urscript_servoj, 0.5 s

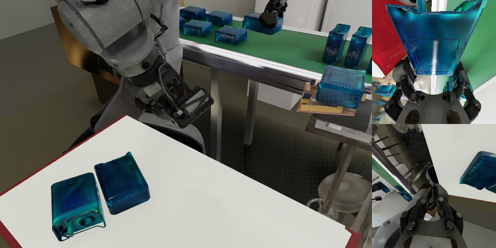R joints -64 36 36 -101 61 1 60, 235 -500 176, 13 39 -91, -56 -73 -39, 4. L joints 131 75 -118 -101 110 -11 41, 383 135 147, -8 -11 -99, 29 95 -13, 101. Camera 437 -924 501, -29 74 -61, 94 33 -5
servoj([-1.1141, 0.6365, 0.6288, -1.7669, 1.0687, 0.0143, 1.0540]) # right
rq_move(247) # right
servoj([2.2854, 1.3128, -2.0559, -1.7607, 1.9231, -0.1980, 0.7234]) # left
rq_move(42) # left

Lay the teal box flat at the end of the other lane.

servoj([-1.2162, 0.6049, 0.6737, -1.6133, 0.9658, 0.0707, 1.0449]) # right
rq_move(255) # right
servoj([2.2776, 1.2558, -1.9495, -1.7785, 2.0338, -0.1435, 0.6948]) # left
rq_move(129) # left
